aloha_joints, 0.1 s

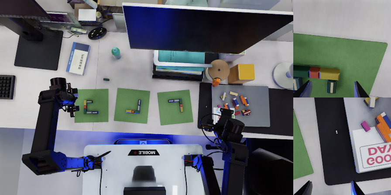R joints -14 55 51 -58 -1 -1, 225 -354 142, 41 -9 -91, -20 -98 1, 44. L joints 10 103 80 -63 1 -87, 342 356 62, 1 -2 -100, 99 12 0, 47. Camera 273 4 958, 9 -3 -100, -1 -100 3
[0.170, 1.794, 1.393, -1.098, 0.022, -1.526, 0.54, -0.239, 0.963, 0.885, -1.021, -0.016, -0.024, 0.50]

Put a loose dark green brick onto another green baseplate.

[0.348, 1.849, 1.492, -1.153, 0.031, -1.478, 0.55, -0.239, 0.963, 0.885, -1.021, -0.016, -0.024, 0.50]
